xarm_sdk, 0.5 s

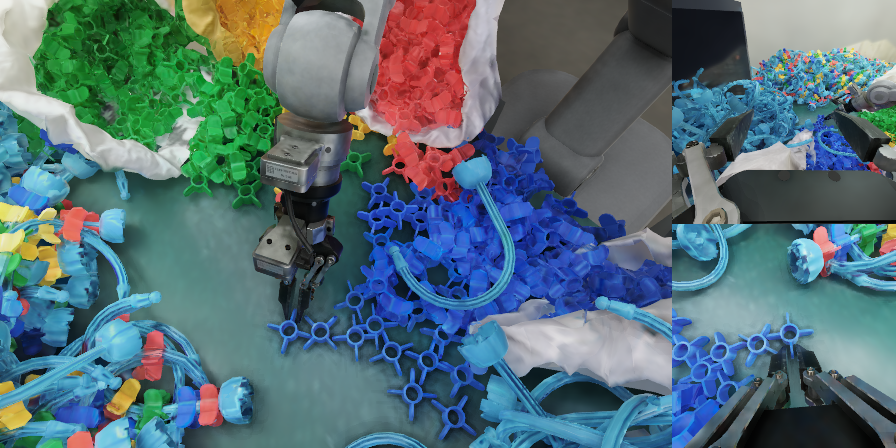R 754 -3 13, 47 32 -82, 56 -83 0, 13. L 418 339 387, 93 -26 -26, -26 -96 2, 88. Camera 801 144 541, -28 -35 -89, -76 65 -2
right.set_servo_cartesian([754.3, -3.2, 13.2, -179.7, -34.8, 34.1])
right.set_gripper_position(129)
left.set_servo_cartesian([418.4, 338.7, 387.3, 174.7, -75.0, -10.1])
left.set_gripper_position(850)

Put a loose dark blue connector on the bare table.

right.set_servo_cartesian([754.3, -3.2, 13.5, -179.7, -34.9, 34.6])
right.set_gripper_position(0)
